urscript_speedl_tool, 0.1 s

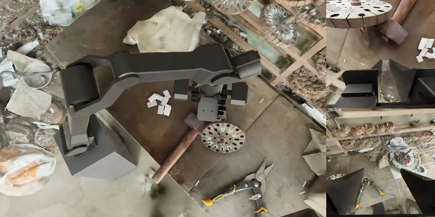R 297 473 -103, 66 66 36, 49 -2 -87, 86. L 130 676 237, 13 99 5, -98 12 15, 15. Camera 749, 0 96 29, 100 0 0

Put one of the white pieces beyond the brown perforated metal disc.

speedl(in_tool([0.000, 0.000, 0.000, 0.00, 0.00, 0.00]), a=5) # right
rq_move(0) # right
speedl(in_tool([-0.033, -0.242, 0.058, 0.30, -0.09, -0.33]), a=5) # left
rq_move(224) # left
